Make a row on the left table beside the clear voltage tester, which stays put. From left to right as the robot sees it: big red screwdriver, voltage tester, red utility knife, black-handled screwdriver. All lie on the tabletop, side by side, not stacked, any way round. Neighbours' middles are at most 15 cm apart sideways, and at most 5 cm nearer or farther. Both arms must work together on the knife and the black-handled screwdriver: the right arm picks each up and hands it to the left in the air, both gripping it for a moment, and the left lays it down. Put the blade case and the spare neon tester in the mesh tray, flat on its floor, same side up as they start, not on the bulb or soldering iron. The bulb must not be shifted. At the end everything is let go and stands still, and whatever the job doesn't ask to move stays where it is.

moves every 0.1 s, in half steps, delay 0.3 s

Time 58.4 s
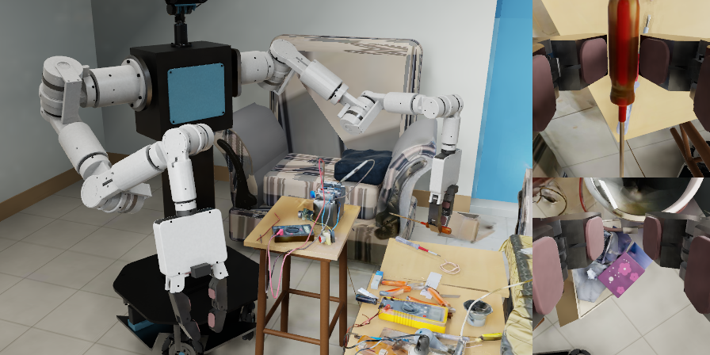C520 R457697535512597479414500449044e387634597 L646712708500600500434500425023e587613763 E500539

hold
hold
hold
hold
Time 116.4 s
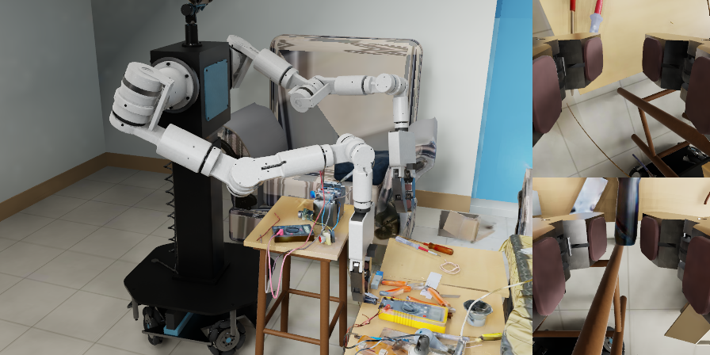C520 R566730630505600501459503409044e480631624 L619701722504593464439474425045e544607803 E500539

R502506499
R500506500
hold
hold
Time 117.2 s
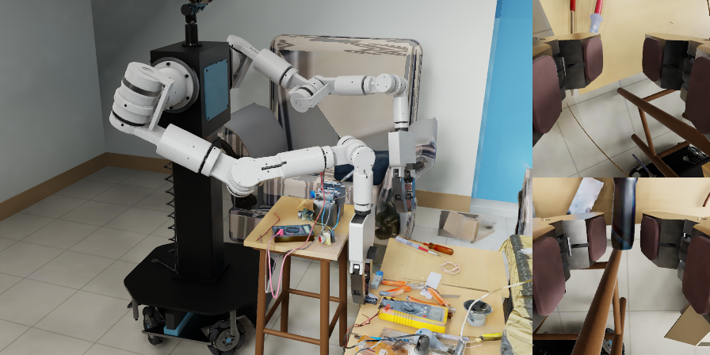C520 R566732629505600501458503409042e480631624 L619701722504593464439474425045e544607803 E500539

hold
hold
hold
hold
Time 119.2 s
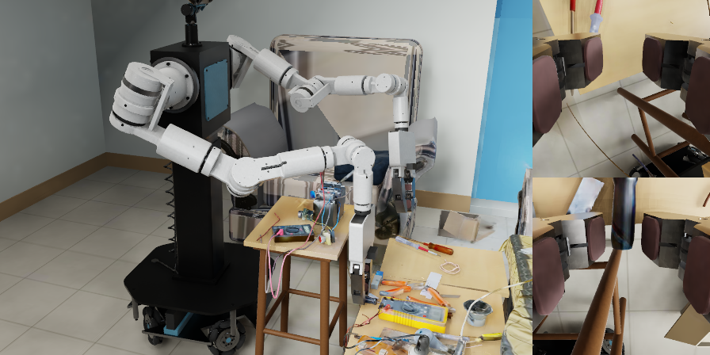C520 R566732629505600501458503409041e480631624 L619701722504593464439474425045e544607803 E500539

hold
hold
hold
hold
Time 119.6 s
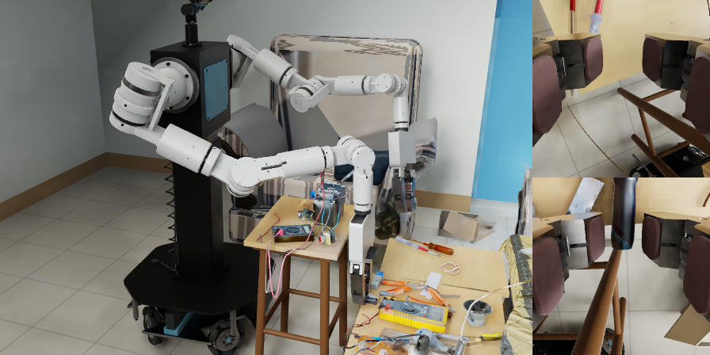C520 R566732629505600501458503409041e480631624 L619701722504593464439474425045e544607803 E500539

hold
hold
hold
hold
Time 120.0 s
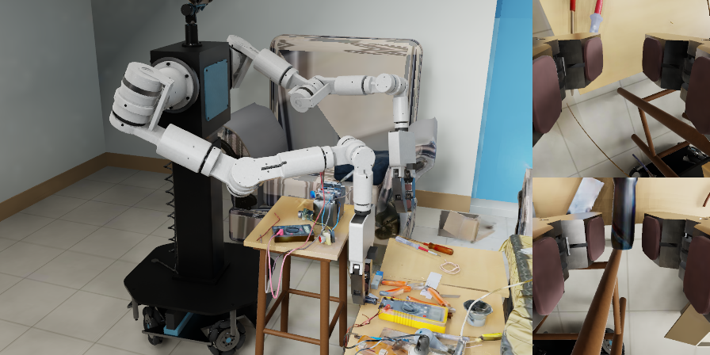C520 R566732629505600501458503409041e480631624 L619701722504593464439474425045e544607803 E500539

hold
hold
hold
hold
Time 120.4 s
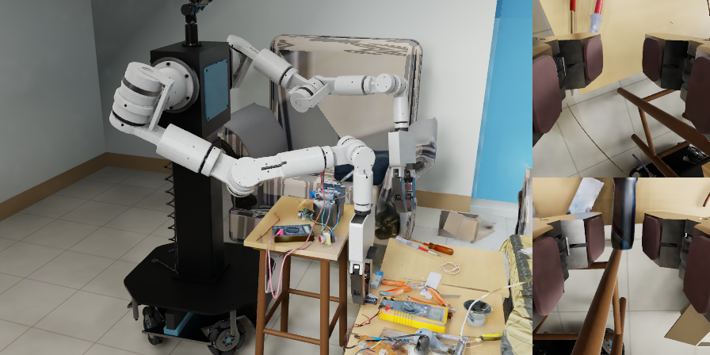C520 R566732629505600501458503409041e480631624 L619701722504593464439474425045e544607803 E500539

hold
hold
hold
hold
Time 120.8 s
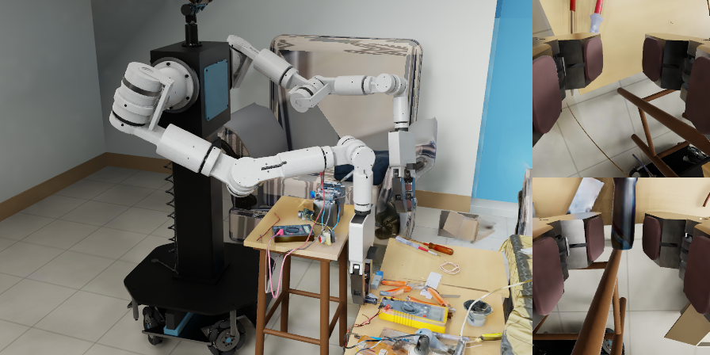C520 R566732629505600501458503409041e480631624 L619701722504593464439474425045e544607803 E500539

hold
hold
R499502498499500498496
R499502496
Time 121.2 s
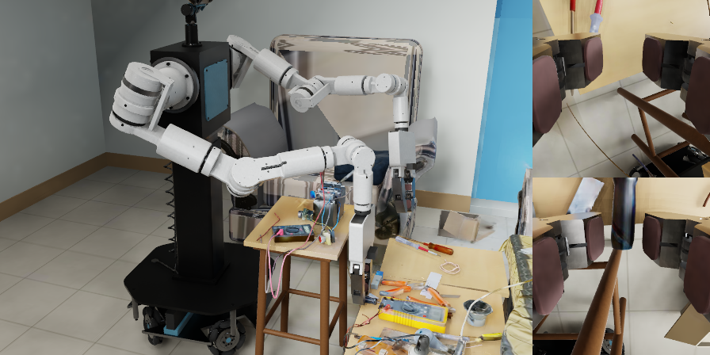C520 R566732629505600501458503409041e480631624 L619701722504593464439474425045e544607803 E500539

R497504497500498500505
R498504494
R499504496498498501500
R499504498
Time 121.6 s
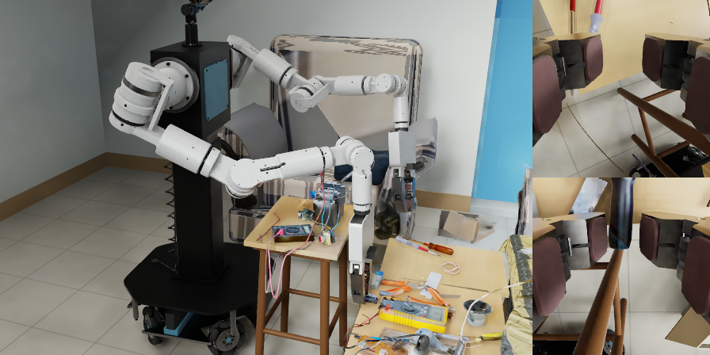C520 R567732629505600501459503409036e479632624 L619701722504593464439474425045e544607803 E500539

hold
R499502498
R499504498
R499504498
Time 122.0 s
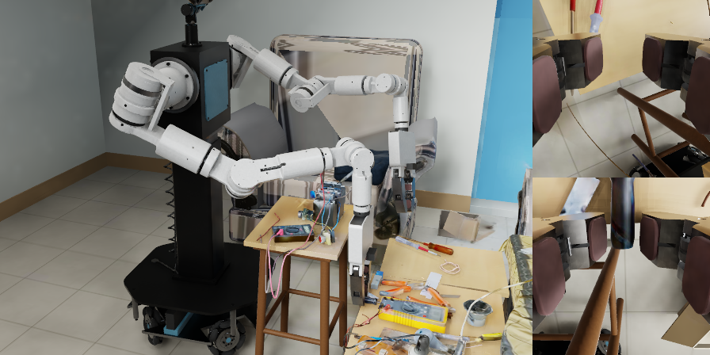C520 R566733628505600501460502409037e479632624 L619701722504593464439474425045e544607803 E500539

R500504500
hold
R502504499
R500504500500500500505
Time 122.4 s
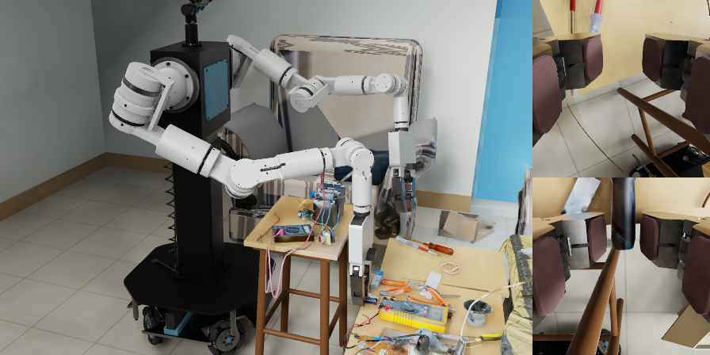C520 R566733628505600501460503409037e479632624 L619701722504593464439474425045e544607803 E500539

R499504498e497502488
Re497502488
R499504498
hold
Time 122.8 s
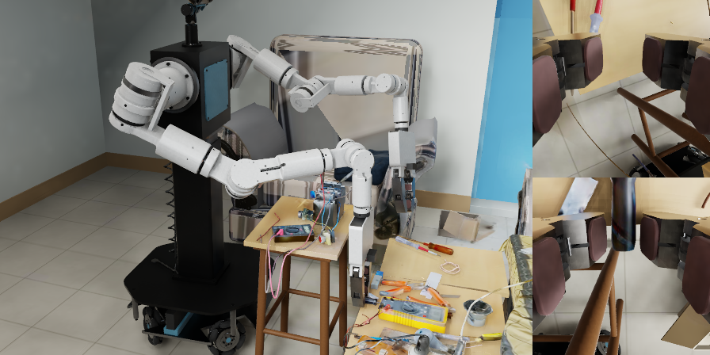C520 R566734629505600501460502408038e479632624 L619701722504593464439474425045e544607803 E500539

R500504500
R500504500
R500500500
hold
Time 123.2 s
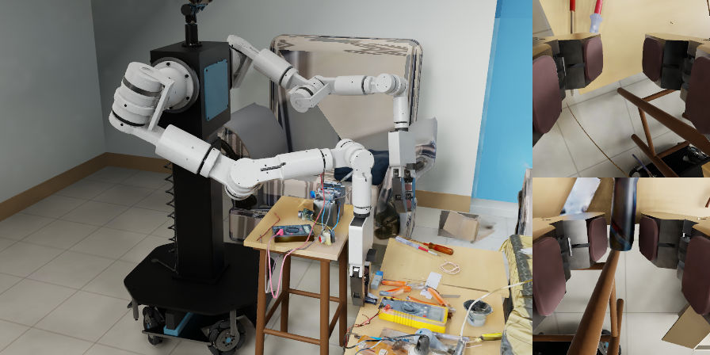C520 R566734629505600501460502409039e479632623 L619701722504593464439474425045e544607803 E500539

hold
hold
R500502500500500500478
R500502500500500500478
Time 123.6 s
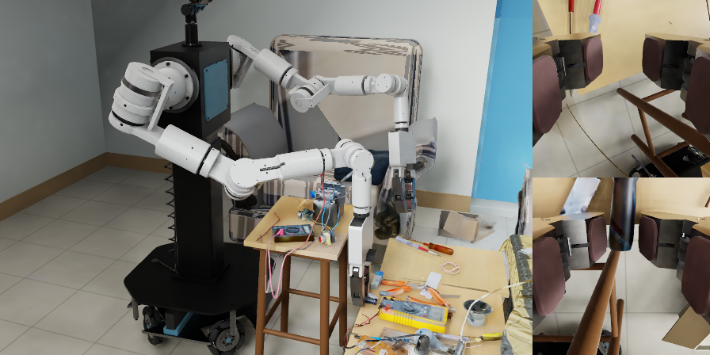C520 R566734629505600501460503409039e479632623 L619701722504593464439474425045e544607802 E500539

R500504500
R500504500500500500510
hold
hold
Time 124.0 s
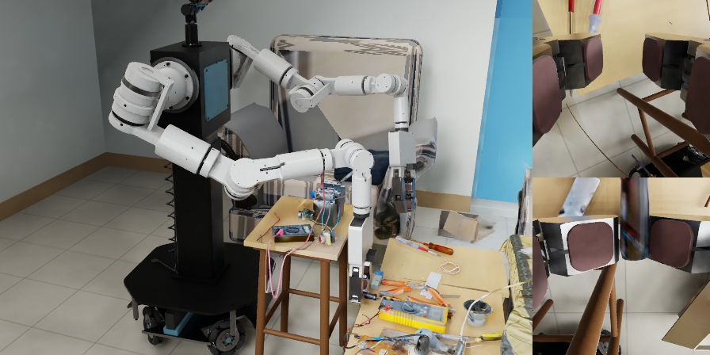C520 R566734628505600501460503409017e479632623 L619701722504593464439474425045e544607802 E500539

R500502500500500500506
hold
R500502500500500500506
hold
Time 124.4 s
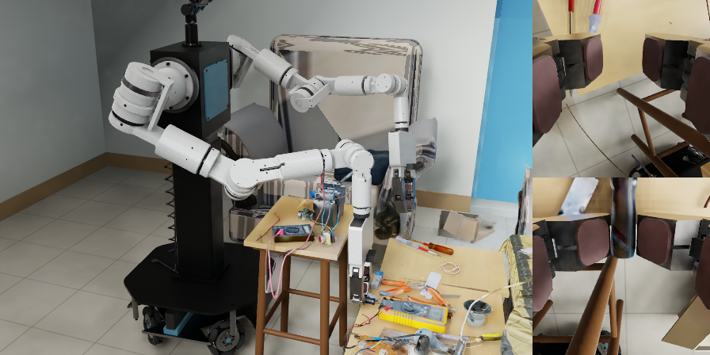C520 R566734628505600500460502409014e479632623 L619701722504593464439474425045e544607802 E500539

R500500500500500500505
hold
R500502500500500500505
hold
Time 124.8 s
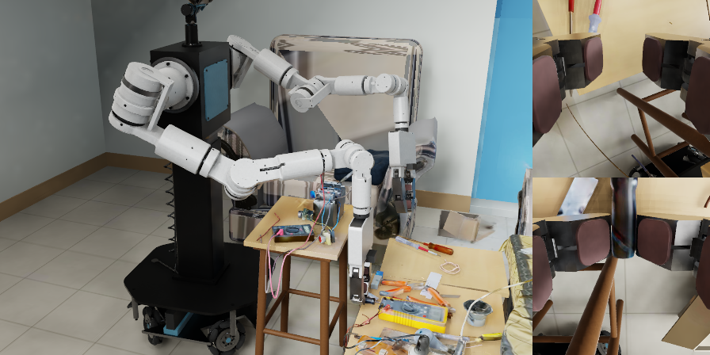C520 R566734628505600500460502409015e479632623 L619701722504593464439474425045e544607802 E500539

R500500500500500500506
hold
R500500500
hold
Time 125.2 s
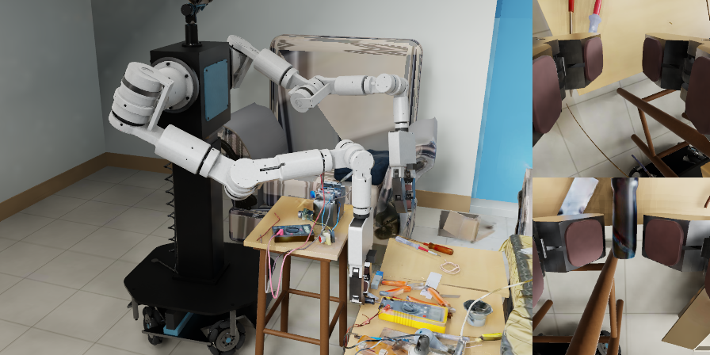C520 R566734628505600500460502409016e479632623 L619701722504593464439474425045e544607802 E500539

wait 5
R500498500
hold
R500498500
R500496500
R498490501
R496486501
R491486505
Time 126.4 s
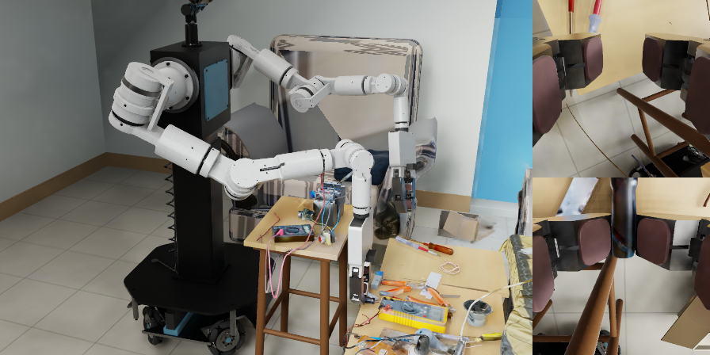C520 R566734628505600500460502408016e479632623 L619701722504593464439474425045e544607802 E500539

R483486507
R484480509
R488476508
R495472506
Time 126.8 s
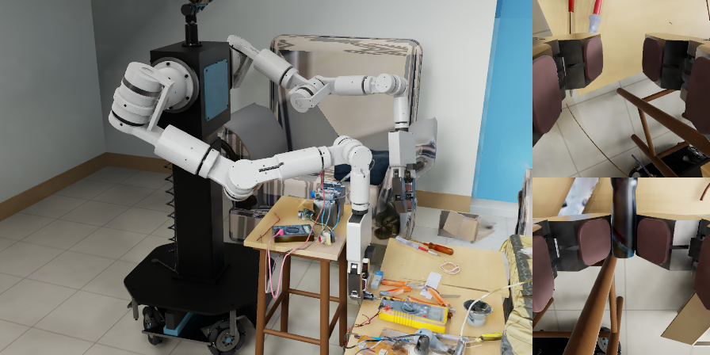C520 R564731629505600500460502408016e478633622 L619701722504593464439474425045e544607802 E500539

R501470502
R502482501
R502494501
hold
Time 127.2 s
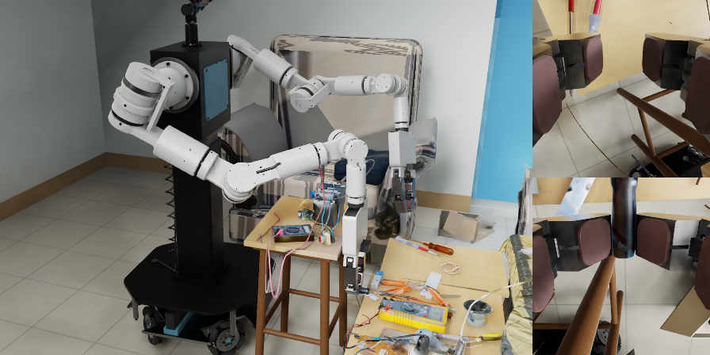C520 R561726630504600500460502408016e477634621 L619701722504593464439474425045e544607802 E500539

hold
R502492501501500496500
R506482505502500491500
R510476512502500487500
R513474517504498484500
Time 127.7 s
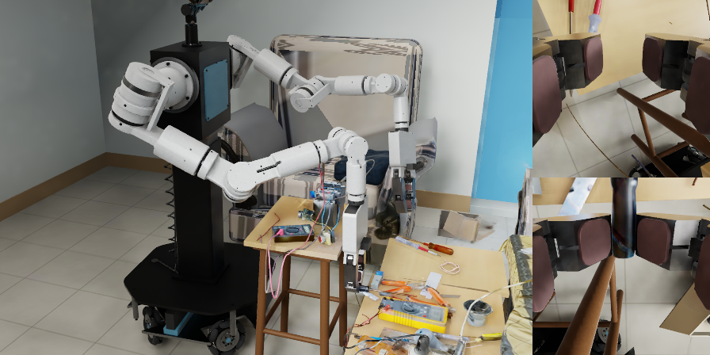C520 R562724631506600501460503408016e476634620 L619701722504593464439474425045e544607802 E500539

R523476529510496483500 Le506504513
R531480541513496482500 Le506504515
R534486553516494483500 L504502505
R536494560518492484500 L500500500
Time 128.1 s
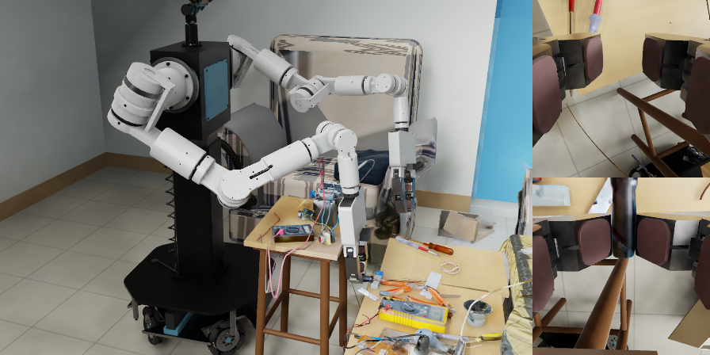C520 R566718635517598505462511408016e472639617 L618701722503593464439473425045e545607803 E500539

R539496562518492484500 L483494476484496503500
R539496562518492484500 L471488456468490505500
R539496562518490484500 L454492443453486510500
R539498562518492484500e484524515 L445488427441484513500
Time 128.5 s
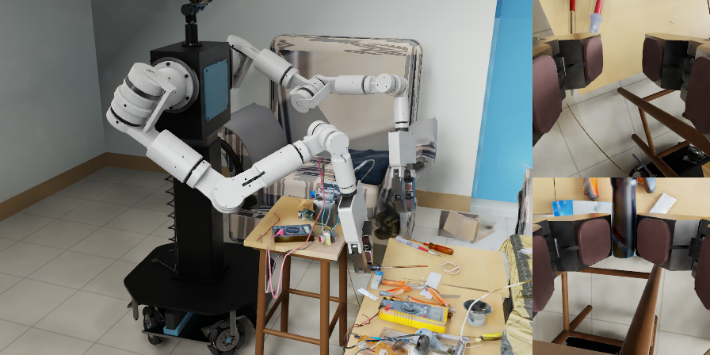C520 R574715646529594518469527409016e467644617 L619698719505591460439470426045e543613806 E500539

R538498564518492484500e484522517 L444492423443484513500e425630551
R538498566518492484500 L445496420448486513500e420610532
R539498562518492484500 L458510427463492509514
R537498562518492484500 L470522434477494507514
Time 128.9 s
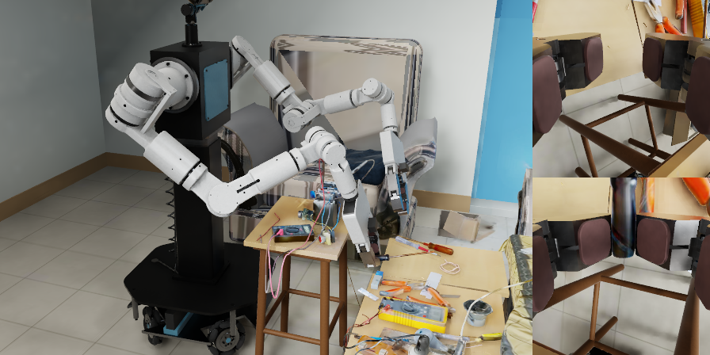C520 R583714659539586533479543412016e464648618 L610694704505569428451439438045e533637816 E500539

R533498555517492487500 L481530433489498505500
R528500548514494490500e497500488 L490530436
R524498539510496491500e499496482 L493526446e514486490
R516502527509496493500 L494522452e516486497
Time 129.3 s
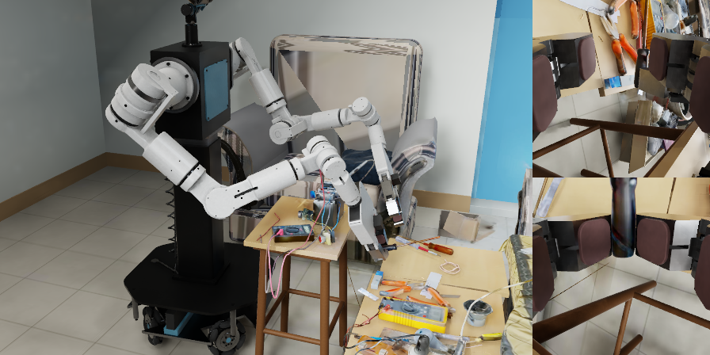C520 R592713673545576546491556417016e462650620 L605699692507555416458425448058e523648817 E500539

R510502512 L495514474
L493502491
L494498495
L494500495
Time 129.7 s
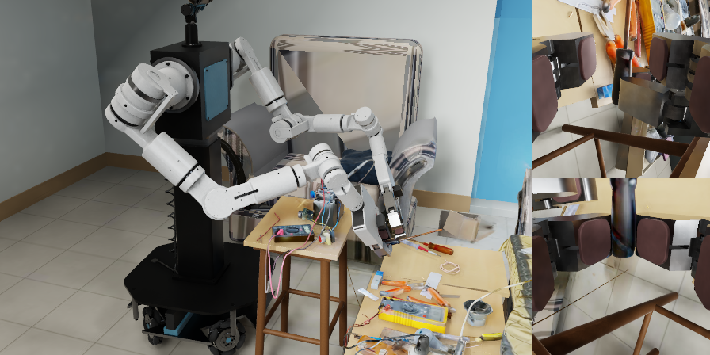C520 R595713679547571552495562421016e462650619 L605704684506555417458426448058e525646814 E500539

L494500495
L493498496
L496498499
L498500499
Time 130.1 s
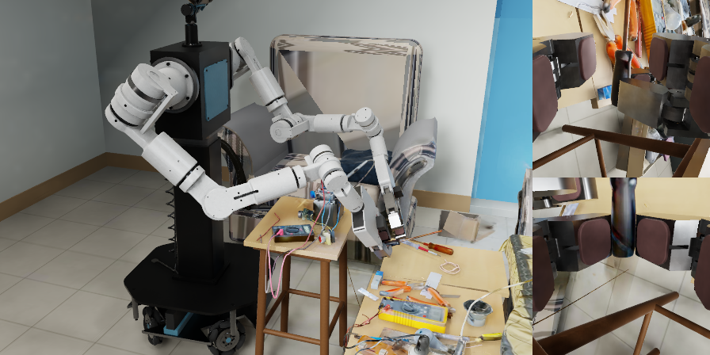C520 R595713679547571552495562421016e462650619 L604703683506554416458425448058e525646813 E500539

hold
hold
hold
hold
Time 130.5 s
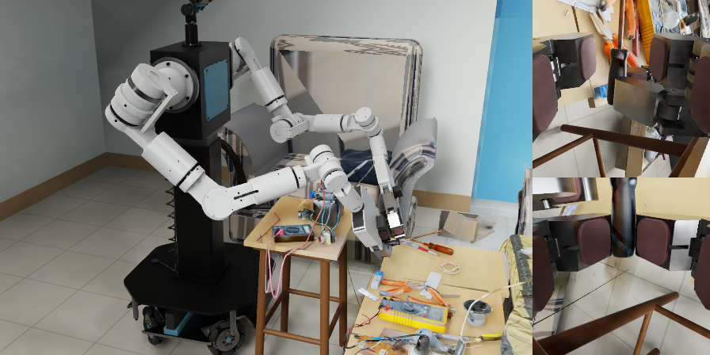C520 R595713679547571552495562421016e462650619 L604703683506554416458425449058e525645813 E500539

L499514490
L498526480
L497526474
L498522471
L500518473e515484496
L500516473e518482497
L503514489
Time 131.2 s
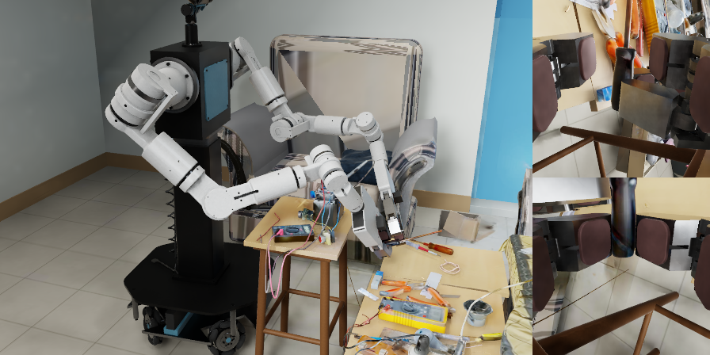C520 R595713679547571552495562421016e462650619 L604708678506554416458425448058e526644811 E500539

L502506499
hold
hold
hold
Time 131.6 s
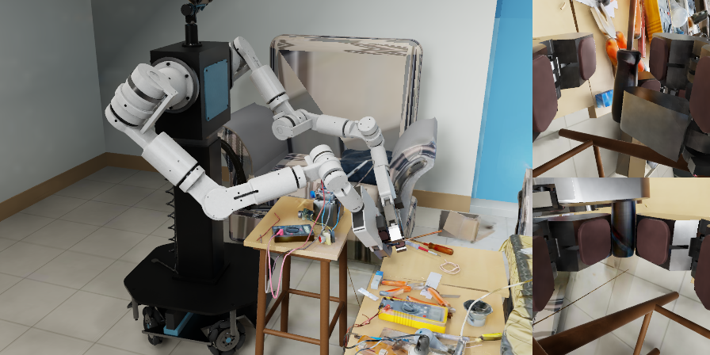C520 R595713679547571552495562421016e462650619 L604711675506555416458425448058e528641810 E500539

L498494501500500500488
L494488502500500500488
L496492501
hold
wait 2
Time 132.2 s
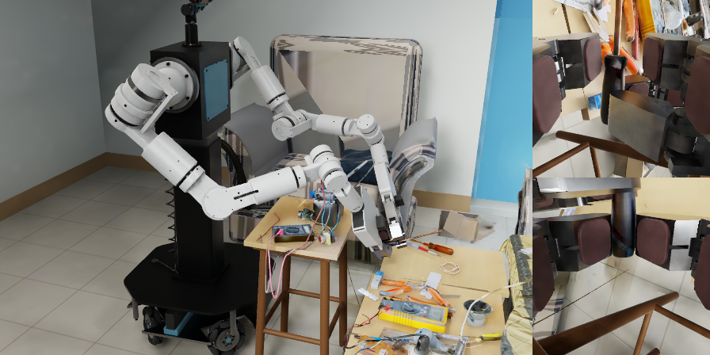C520 R595713679547571552495562421016e462650619 L604708674506554416458425449044e528642810 E500539

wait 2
L500504500
L498504501
L498504501
L498504499
L498504501e507502517
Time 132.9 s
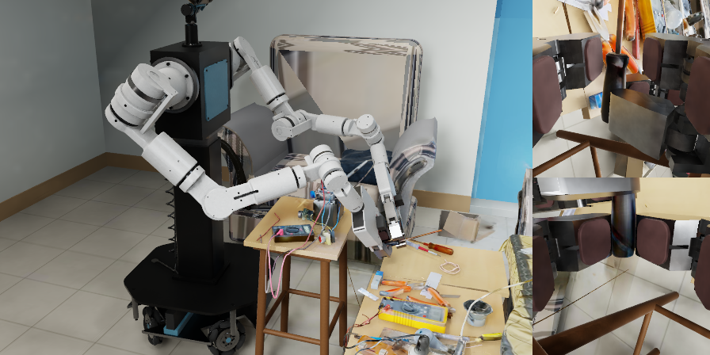C520 R595713679547571552495562421016e462650619 L603708675506554416458425449046e528642810 E500539

L498506501e507502519
L499506504499500498490
L501502502499500498490
hold
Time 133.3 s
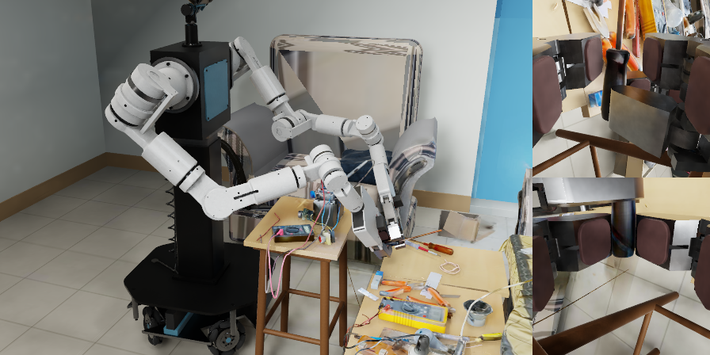C520 R595713679547571552495562421016e462650619 L603709675506554416458425449046e528642812 E500539

hold
hold
hold
hold
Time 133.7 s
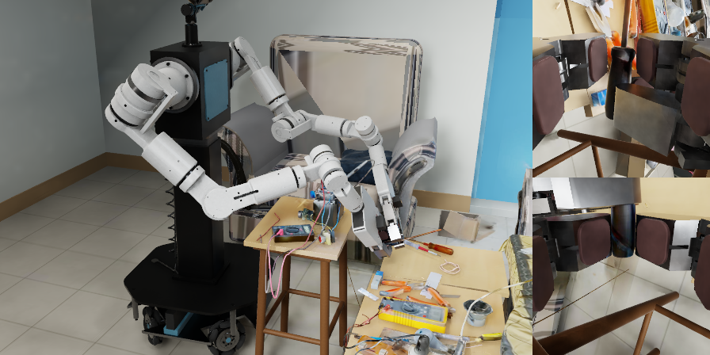C520 R595713679547571552495562421016e462650619 L603709675506554416457425449036e528643813 E500539

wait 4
L500502500500500500488
L499502498500500500488
hold
hold
hold
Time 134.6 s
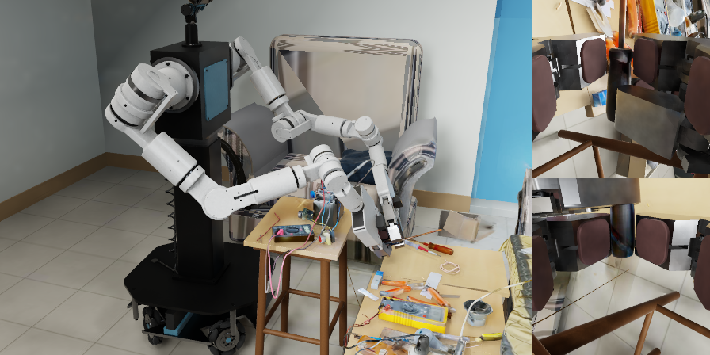C520 R595713681547570553496562422016e462650619 L603710675506554416457425449022e528643813 E500539

hold
hold
hold
hold
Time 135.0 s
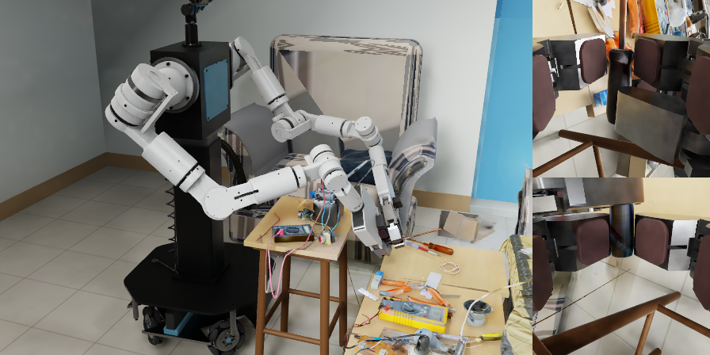C520 R595713681547570553496562422016e462650619 L603710675506554416457426449023e528643813 E500539

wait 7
R500502500500500500533
R500502500500500500533
R500502500500500500509
Re499492475
Re498490471 Le509494510
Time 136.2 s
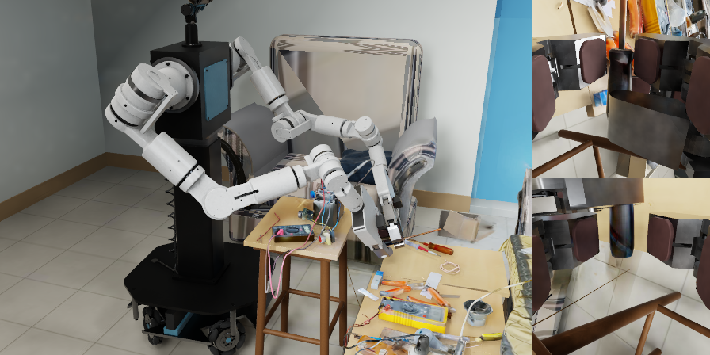C520 R595713681547570553496562422049e462650619 L603710675506554416457426449023e528643813 E500539

R498504494498500499505 Le512494511
R488484489 L503502503
R477470479
R469456465499500502500e483488440
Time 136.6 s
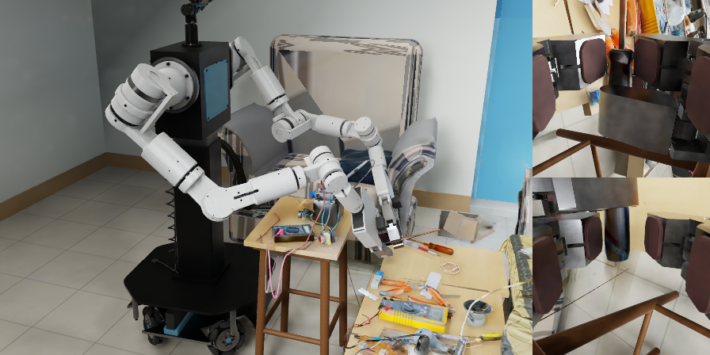C520 R595714679548571552496561421047e461649615 L602710675506554416458425449022e529642814 E500539

R463450459e481484433
R459460439491506507515 L500502506504502499500
R457472429488514516515 L502506514510502497500
R456482419481518522500 L506506521515504496500
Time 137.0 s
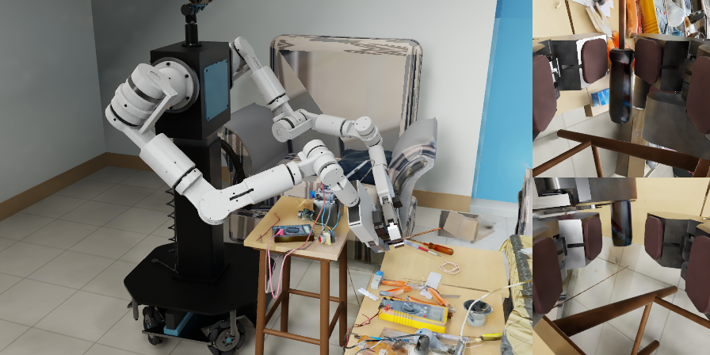C520 R589705673547571552495561421048e459648609 L602710675506554416457425449022e529642814 E500539

R455492409477522528500 L507506525517504495500e525476514
R454496407475522530500 L510504528519504493500e525476514
R454498407474522533500 L508508533521506492500
R452508408476524532500 L507506531521506492500
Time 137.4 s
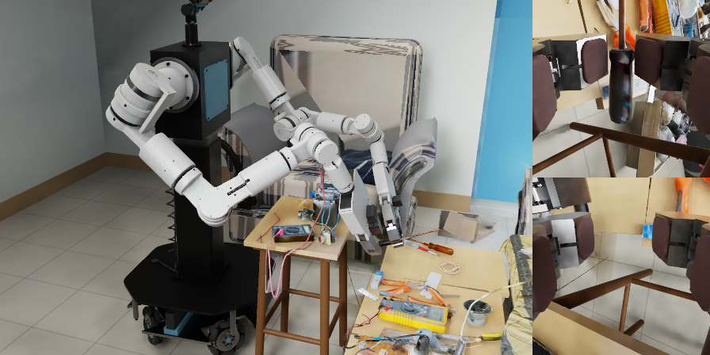C520 R579701655540584536473548416060e462642603 L603711679505562422455432443022e532639815 E500539

R451516412477522530500e540460517 L509506531521506492500
R445536418479520529500e530476523 L508506529521506492500
R442548431484520530500 L510506528521506492500
R444558437486516525500 L508506529521506492500
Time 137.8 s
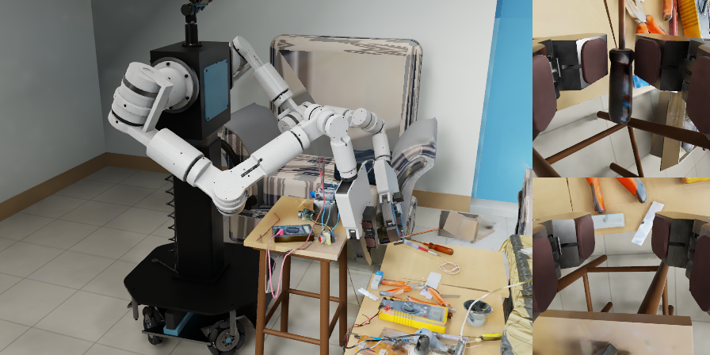C520 R569701633523596513450523416059e471632603 L604713685506573432448444436022e536634815 E500539

R449560446490512522500 L508506529521504492500
R458554462492510517500 L506506527521504492500
R469544473495508510500e497514511 L506506527519506494500
R488526487e496514509 L506504521515504496500
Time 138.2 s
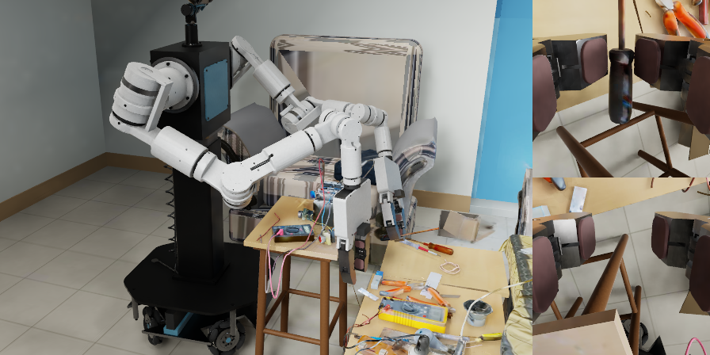C520 R557712620505600502438505422059e475630607 L606714692508582444443458430022e539628812 E500539

R497512497 L506502515511502495500
R503502497 L500502508505502496500
R503502495 Le507490502
R503504495 Le506490500
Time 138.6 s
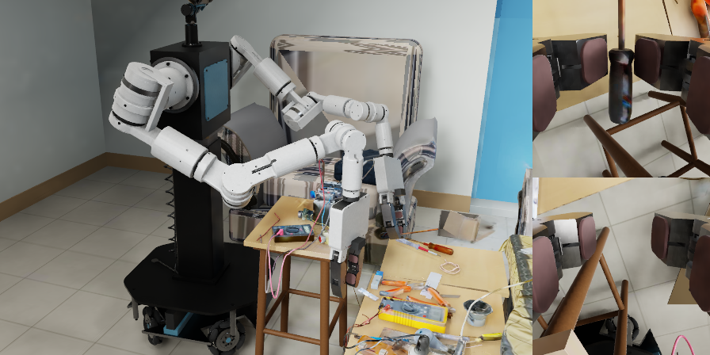C520 R552718618499600500435500424059e475631609 L608716697510588454439469427022e541624809 E500539

R503504495 L503504503
R501502496
hold
hold
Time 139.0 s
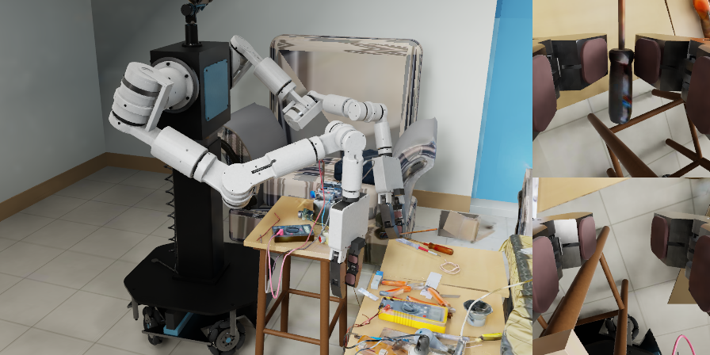C520 R552718618499600500435500424059e475631609 L607716697511588454439469427022e541623809 E500539

hold
hold
hold
hold
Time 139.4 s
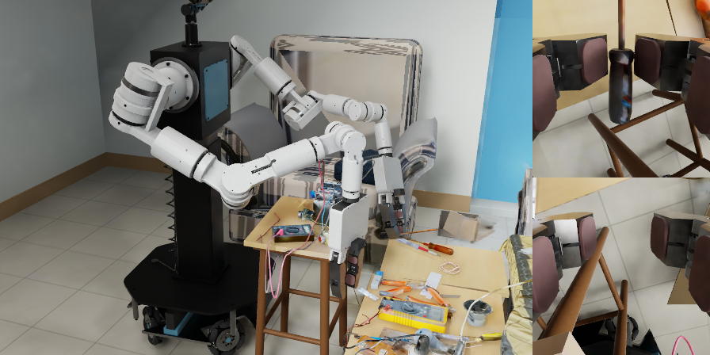C520 R552718617499600500435499424060e475631609 L607716697511588454439469427022e541623809 E500539

hold
hold
hold
hold
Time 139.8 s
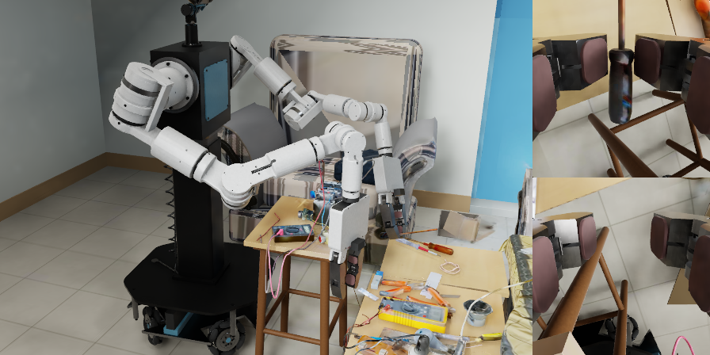C520 R552718617499600500435499424061e475631609 L607716697511588454439469427022e541623809 E500539

hold
hold
hold
hold
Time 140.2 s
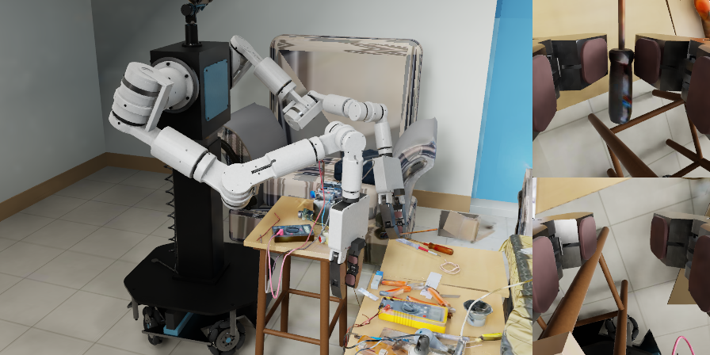C520 R552718617499600500435499424062e475631609 L607716697511588454439469427022e541623809 E500539

hold
hold
hold
hold
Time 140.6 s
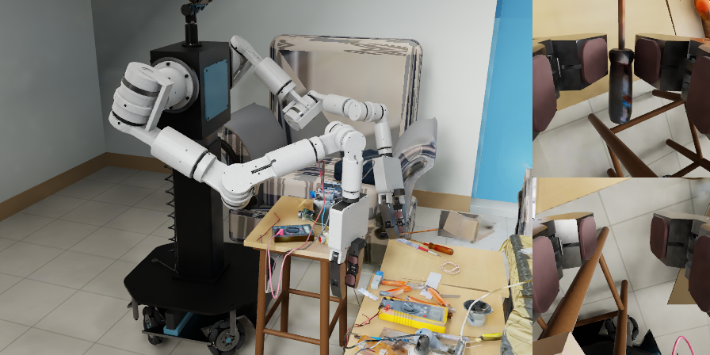C520 R552718617499600500435499424062e475631609 L607716697511588454439469427022e541623809 E500539

hold
hold
hold
hold
